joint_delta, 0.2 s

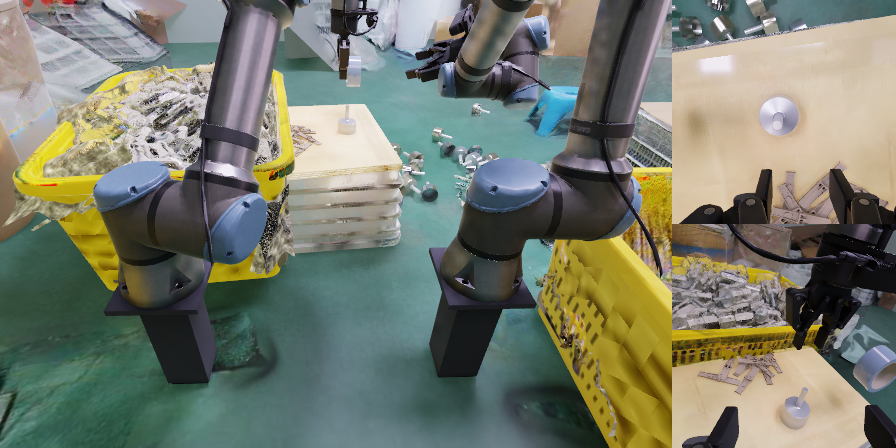R joints -92 -104 -128 13 144 -51, 534 -239 540, 49 80 -34, 87 -41 28, 87. L joints -109 -129 -58 -83 92 71, 674 -65 478, 0 0 -100, -100 0 0, 44. Camera -561 5 844, 80 -4 -60, -4 -100 1

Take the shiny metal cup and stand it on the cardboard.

done
